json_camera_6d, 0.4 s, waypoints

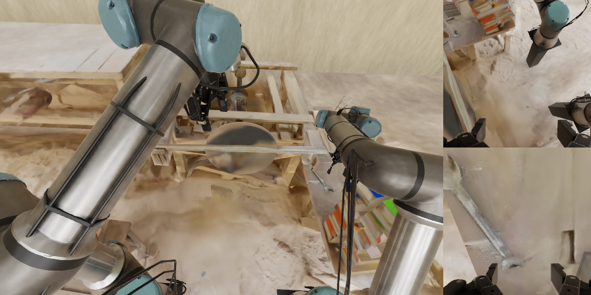R 552 125 1015, -11 92 38, 98 15 -9, 69. L -15 -71 561, 20 76 62, -46 63 -63, 88. Camera 896, 1 -68 -73
{"right": {"position": [0.552, 0.125, 1.015], "rotation": [0.140, -0.368, 0.919, 0.984, 0.155, -0.088], "gripper": 0.069}, "left": {"position": [-0.015, -0.071, 0.561], "rotation": [0.866, 0.158, -0.474, -0.458, 0.631, -0.626], "gripper": 0.088}}

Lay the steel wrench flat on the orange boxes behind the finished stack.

{"right": {"position": [0.521, 0.154, 1.031], "rotation": [0.133, -0.322, 0.937, 0.983, 0.163, -0.084], "gripper": 0.070}, "left": {"position": [-0.015, -0.071, 0.561], "rotation": [0.865, 0.158, -0.476, -0.459, 0.630, -0.626], "gripper": 0.088}}
